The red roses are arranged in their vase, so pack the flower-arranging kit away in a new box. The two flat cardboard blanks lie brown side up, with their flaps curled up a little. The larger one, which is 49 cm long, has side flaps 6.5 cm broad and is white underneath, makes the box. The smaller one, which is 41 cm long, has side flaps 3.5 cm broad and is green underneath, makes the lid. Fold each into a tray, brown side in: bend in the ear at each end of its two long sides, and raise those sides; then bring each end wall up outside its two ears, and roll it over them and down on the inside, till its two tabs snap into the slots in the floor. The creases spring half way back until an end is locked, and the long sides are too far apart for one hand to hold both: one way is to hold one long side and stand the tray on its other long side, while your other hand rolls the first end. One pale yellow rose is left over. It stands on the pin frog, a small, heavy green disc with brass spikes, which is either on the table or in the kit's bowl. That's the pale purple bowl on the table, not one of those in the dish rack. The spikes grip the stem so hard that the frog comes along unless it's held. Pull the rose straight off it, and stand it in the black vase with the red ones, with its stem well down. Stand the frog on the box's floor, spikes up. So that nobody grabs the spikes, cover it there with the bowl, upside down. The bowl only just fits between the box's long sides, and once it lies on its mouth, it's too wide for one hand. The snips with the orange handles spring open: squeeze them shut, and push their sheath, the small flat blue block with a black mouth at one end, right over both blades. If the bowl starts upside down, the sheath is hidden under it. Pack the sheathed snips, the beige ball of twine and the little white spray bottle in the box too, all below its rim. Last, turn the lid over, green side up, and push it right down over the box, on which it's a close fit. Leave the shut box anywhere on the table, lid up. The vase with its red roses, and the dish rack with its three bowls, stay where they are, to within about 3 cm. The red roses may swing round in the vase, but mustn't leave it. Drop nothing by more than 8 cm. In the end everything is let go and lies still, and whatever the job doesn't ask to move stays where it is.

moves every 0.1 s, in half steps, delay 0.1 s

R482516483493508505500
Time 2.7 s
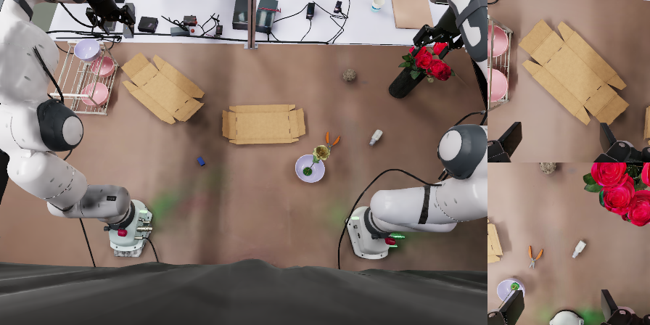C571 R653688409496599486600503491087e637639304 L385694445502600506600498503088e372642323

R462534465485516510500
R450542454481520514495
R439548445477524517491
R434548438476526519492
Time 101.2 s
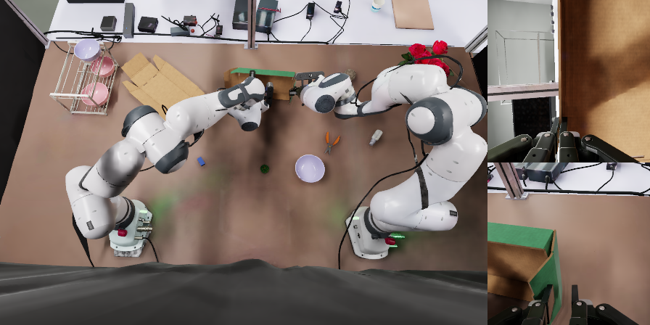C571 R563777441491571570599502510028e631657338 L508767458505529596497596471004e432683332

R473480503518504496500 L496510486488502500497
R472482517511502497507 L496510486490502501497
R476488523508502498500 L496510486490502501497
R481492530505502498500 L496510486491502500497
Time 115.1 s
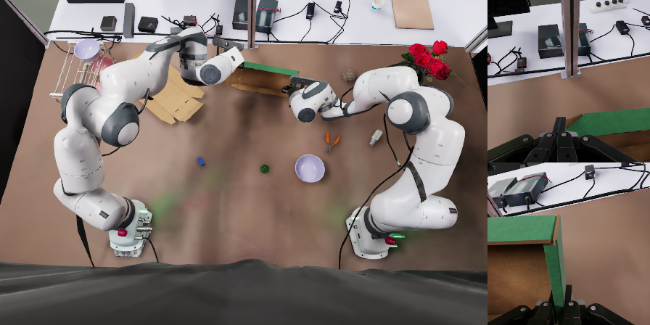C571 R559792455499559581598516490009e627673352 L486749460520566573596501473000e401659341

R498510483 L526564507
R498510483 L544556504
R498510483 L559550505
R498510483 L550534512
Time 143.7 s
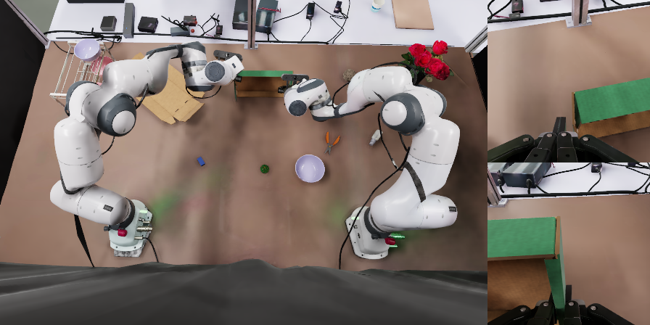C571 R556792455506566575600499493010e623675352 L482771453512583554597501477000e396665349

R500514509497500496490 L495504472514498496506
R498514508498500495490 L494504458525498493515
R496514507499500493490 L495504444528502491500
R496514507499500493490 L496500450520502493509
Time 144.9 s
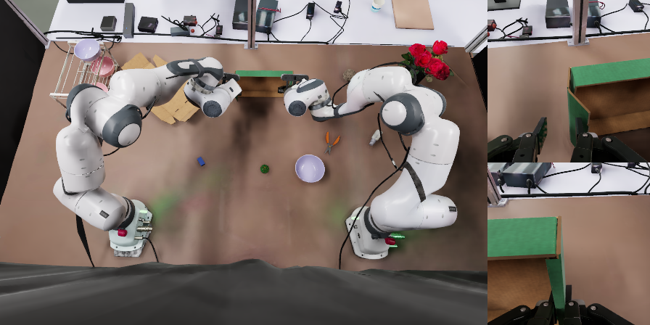C571 R556792455507565575600498493010e623675352 L481774444515565574598500480036e403661341

R496514507499500493490 L519502499
R496514507498500495490 L519502499
R496514507498500495490 L516504500
R496514507498500495490 L513504501
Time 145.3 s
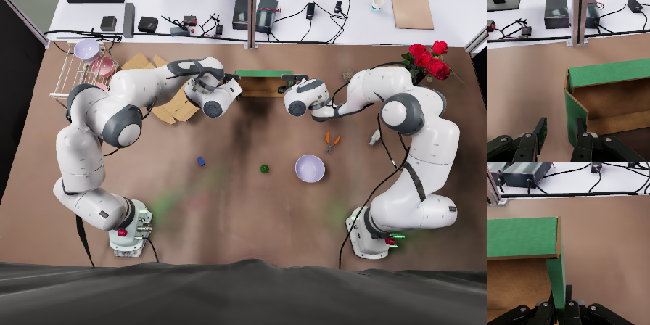C571 R556792455507565575600498493010e623675352 L482774444515565574598500480036e403661341

R496514507498500495490 L511504501
R496514507498500495490 L508506502
R496514507498500495490 L505506503
R498514508498500495490 L504508505
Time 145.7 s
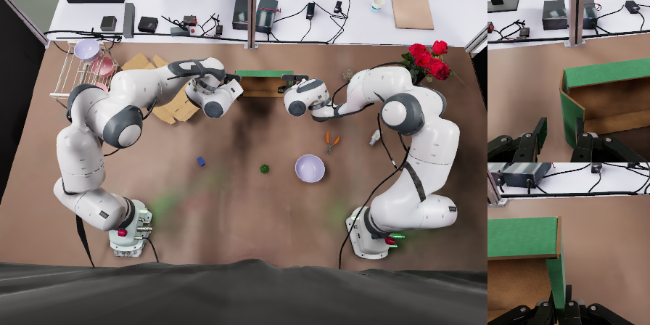C571 R556792455507565575600498493010e623675352 L483773443516565575598500479036e403661341

R496514507498500495490 L503508504
R496514507498500495490 L501506503
R496514507498500495490
R498514508498500495490
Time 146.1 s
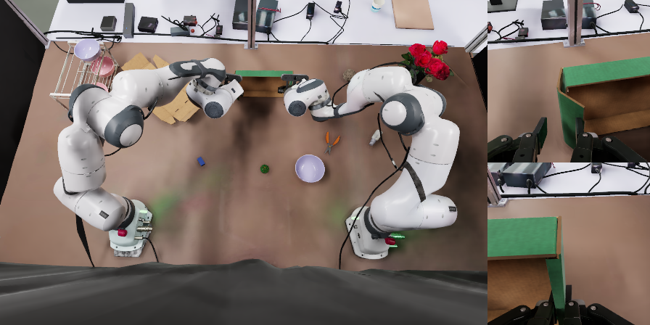C571 R556792455507565575600498493010e623675352 L484774444516565575598500478036e404661341

R498514508498500495490
R498514508498500495490
R498514508498496495490 L506502510
R496514507498492495490 L513506518500502500500
R496514507498488495490 L516512525500502500505
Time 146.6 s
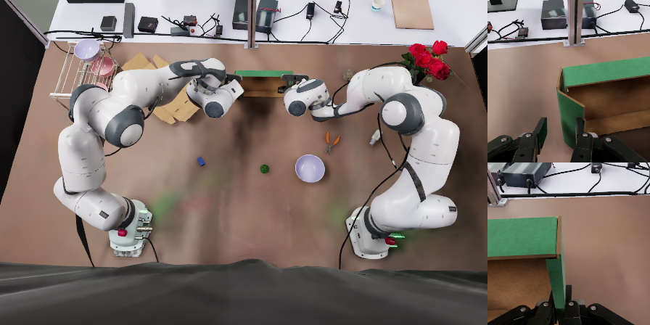C571 R556792455507565575600498493010e623675352 L484774444516564575598500479036e404662342

R496514507498486495490 L515516527499504502505
R497514505500484496490 L513518526
R497514505500486496490 L511514518
R497514505499488497490 L508514514
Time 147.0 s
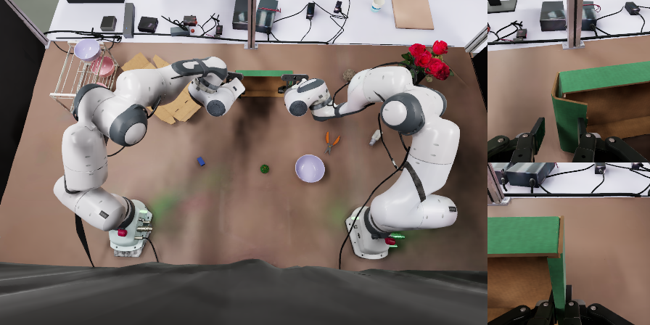C571 R556792456505565576600497496010e624675352 L486776448516564575598500479041e405665344

R498514503499492497490 L506512515
R498514503499492497490 L503512515
R498514503499492497490 L503514515
R498514503499492497490 L502512513
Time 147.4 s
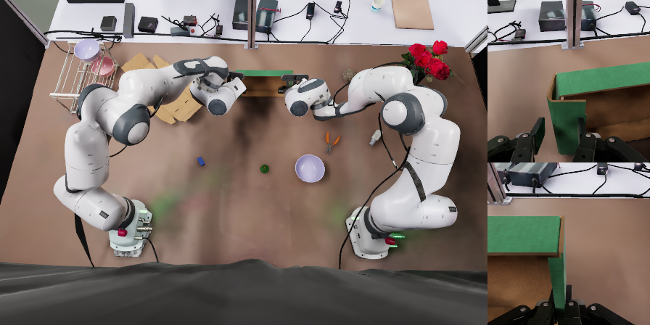C571 R556792456504565576600497497010e624675352 L486777450516564575598500479041e406667345

R498514503499492497490 L501510507
R498514503499492497490 L500508504
R498514503499492497490 L499504502
R498514503499494497490
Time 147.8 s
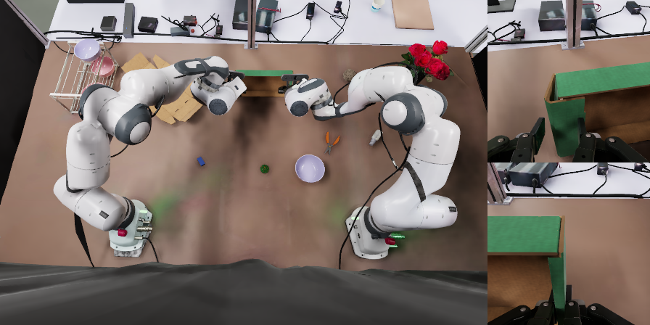C571 R556792456504565576600496498010e624675352 L487778451516564576598500479041e406668346

R498514503499494497490
R498514503499494497490
R498514503499494497490
R498514503499494497490
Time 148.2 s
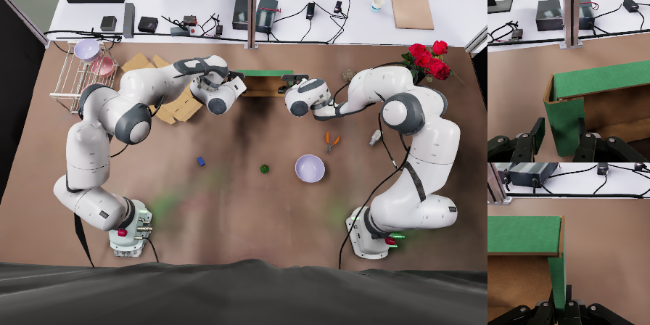C571 R556792456504565576600496498010e624675352 L487778451517564575597501477041e406668346

R498514503499494497490
R498514503499494497490
R498514503499494497490
R498514503499494497490
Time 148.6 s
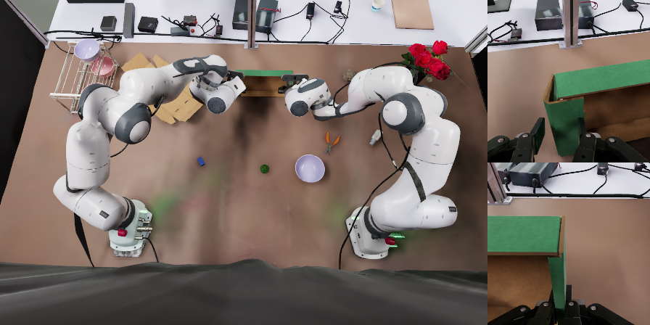C571 R556792456504565576600496498010e624675352 L487778451518564574597501476041e406668346

R498514503499494497490
R498514503499494497490 L500502509
R498514503499494497490 L499500518500502500500
R498514503499494497490 L502506522500504500494
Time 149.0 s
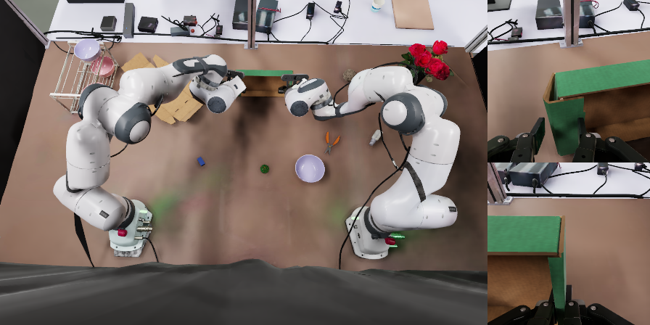C571 R556792456504565576600496498010e624675352 L487778451517565574597501477041e406668347

R498514503499494497490 L504510521501502498494
R498514503499494497490 L507520520501502498492
R498514503499494497490 L508530518
R498514503499494497490 L510540519502496501500
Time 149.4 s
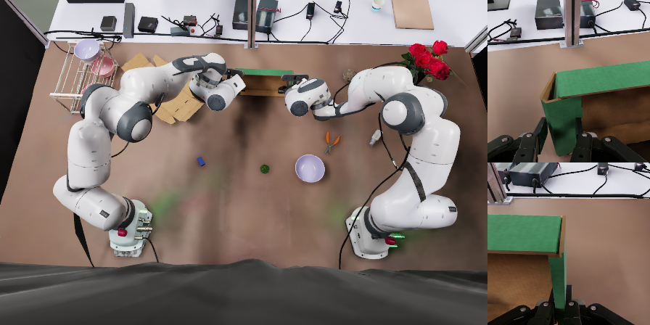C571 R556792456504565576600496498010e624675352 L486780454518565574597500476034e406670349

R498514503499494497490 L509548521502490501500
R498514503499494497490 L508540518503490499500
R498514503499494497490 L506540517503488499500
R498514503499494497490 L504534518503488499500
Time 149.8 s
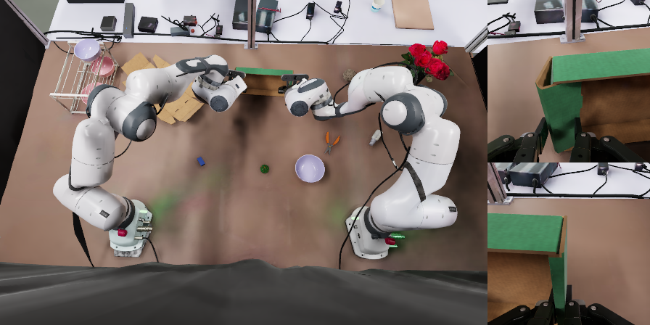C571 R556792456504565576600496498010e624675352 L488786456516566574598500478033e407675351

R498514503499494497490 L500530516504488500500
R498514503499494497490 L498528515504488500500
R499514502499494497490 L497520514504490500500
R499514502499494497490 L494518515504488500494
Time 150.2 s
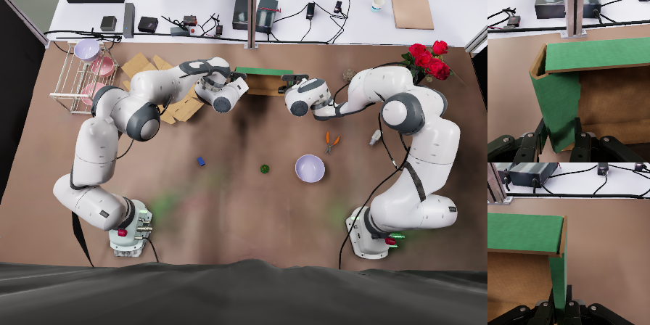C571 R556792456504565576600496498010e624675352 L489790456515566574598500480033e409678352

R499514502499494497490 L494518515504484500494
R499514502499494497490 L492514514504484500495
R499514502499494497490 L493512512504482500493
R499514502499494497490 L494510510506480501493
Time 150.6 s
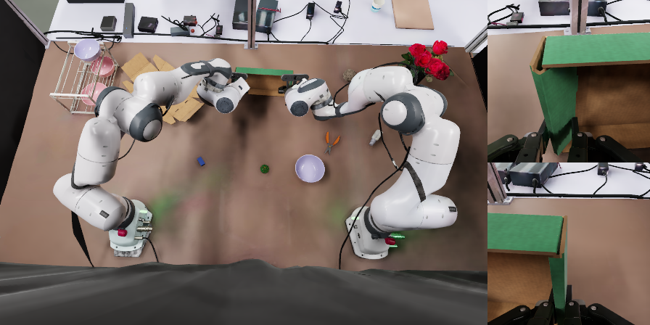C571 R556792456504565576600496498010e624675352 L489792458512566574599500484027e410680353

R499514502499494497490 L493504508506480501483
R499514502499494497490 L493502505506484501489
R499514502499494497490 L492500502504486500480
R499514502499494497490 L493498501503488499489
